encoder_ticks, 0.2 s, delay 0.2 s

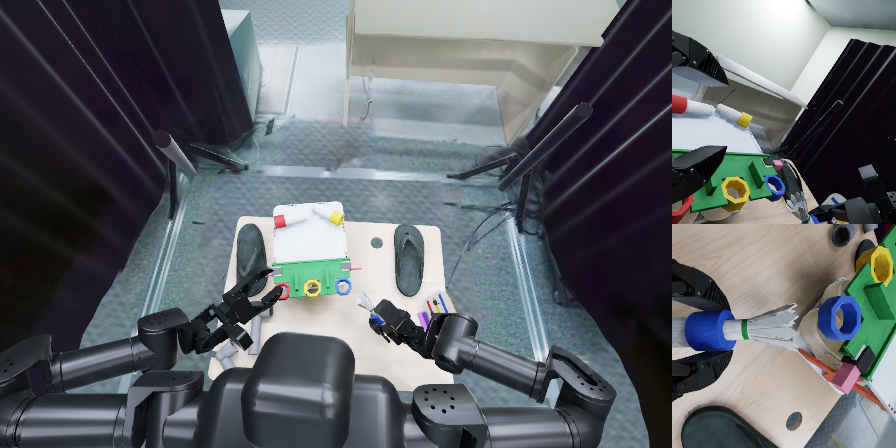R joints -48 -84 86 -143 -62 34 -18, 287 -183 112, 42 40 -82, 77 -63 10, 43. L joints -24 99 -66 -152 2 7 26, 331 122 313, 71 -68 -18, -48 -29 -83, 67. Camera 58 -46 1233, 44 1 -90, 5 -100 1
1502,1087,3031,416,1344,2436,1845,43,1776,3176,1297,322,2068,2126,2348,67

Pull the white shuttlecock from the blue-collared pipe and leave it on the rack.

1574,1027,3089,443,1377,2154,1869,0,1728,3080,1340,183,2326,2333,2330,69
